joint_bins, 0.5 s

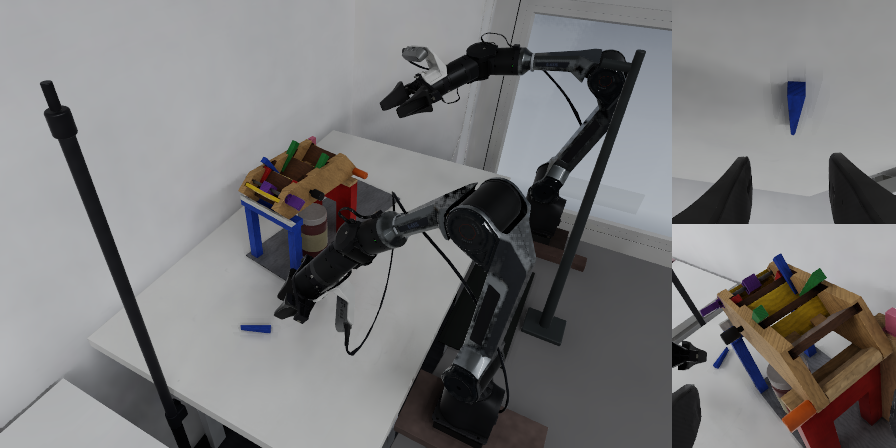R joints 3 74 -60 74 48 -70, 338 -118 319, 58 74 -34, 69 -67 -27, 88. L joints -12 91 -42 56 24 90, 363 303 79, 58 24 -78, -45 89 -6, 34. Camera -27 787 775, 38 -68 -63, -87 -49 0

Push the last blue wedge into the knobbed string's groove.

128 128 128 128 128 128 255 127 128 128 128 128 127 99
